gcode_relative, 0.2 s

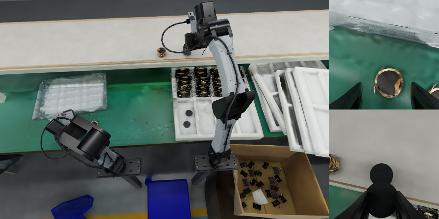R 450 -133 349, 63 14 -76, 22 -98 0, 34. L 227 465 41, 66 25 -71, 35 -94 0, 60. Camera -190 24 918, 48 -3 -88, -6 -100 0

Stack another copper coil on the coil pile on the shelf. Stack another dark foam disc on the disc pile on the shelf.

T1 G91 G1 X14.9 Y4.0 Z-9.7 A0.1 B-0.3 C0.0 S29.5
T2 G91 G1 X5.3 Y2.6 Z-8.1 A-0.2 B0.1 C-0.1 S58.3
